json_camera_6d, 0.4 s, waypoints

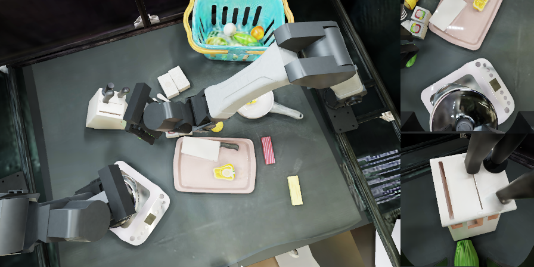R -170 -26 727, -84 -8 53, 26 -92 28, 57. L -208 161 575, 37 4 93, 41 89 -20, 44. Camera 723, 0 -22 -97
{"right": {"position": [-0.170, -0.026, 0.727], "rotation": [-0.467, -0.377, -0.800, 0.262, -0.923, 0.282], "gripper": 0.057}, "left": {"position": [-0.208, 0.161, 0.575], "rotation": [0.833, -0.455, -0.317, 0.410, 0.890, -0.200], "gripper": 0.044}}

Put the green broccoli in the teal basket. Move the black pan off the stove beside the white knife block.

{"right": {"position": [-0.175, -0.026, 0.733], "rotation": [-0.468, -0.364, -0.806, 0.237, -0.930, 0.282], "gripper": 0.057}, "left": {"position": [-0.210, 0.161, 0.585], "rotation": [0.837, -0.453, -0.306, 0.408, 0.890, -0.202], "gripper": 0.044}}
